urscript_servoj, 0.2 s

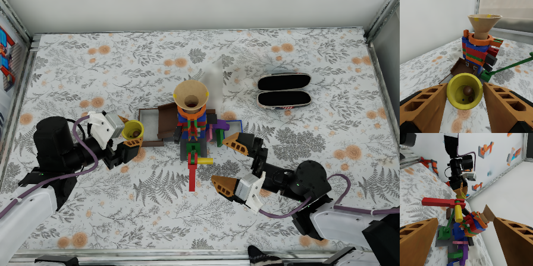R joints 29 85 13 74 -40 -50, 239 -48 183, 34 94 3, 59 -24 77, 92. L joints -5 74 30 13 43 24, 329 167 152, 59 -73 -36, -78 -62 -1, 54. Camera 5 -2 845, 42 0 -91, -1 -100 -1
servoj([0.5100, 1.4796, 0.2356, 1.2916, -0.7068, -0.8649]) # right
rq_move(3) # right
servoj([-0.0818, 1.2906, 0.5321, 0.2224, 0.7473, 0.4168]) # left
rq_move(106) # left

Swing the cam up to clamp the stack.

servoj([0.5572, 1.5458, 0.1861, 1.4104, -0.6906, -1.0925]) # right
rq_move(1) # right
servoj([-0.0800, 1.2840, 0.5328, 0.2248, 0.7509, 0.4168]) # left
rq_move(138) # left
